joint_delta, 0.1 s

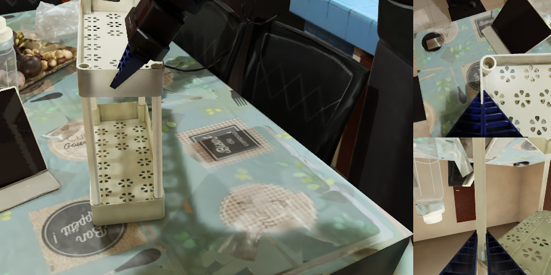R joints -46 -36 22 -42 -148 40 -19, 638 -185 229, 77 62 -16, -63 78 0, 15. L joints -87 53 -66 -77 65 65 42, 612 166 287, 61 -5 -79, -6 -100 2, 2. Camera 653 883 655, -21 -81 -55, -97 24 3

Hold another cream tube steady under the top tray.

R498498505497503494507485 L491486499529514513517498
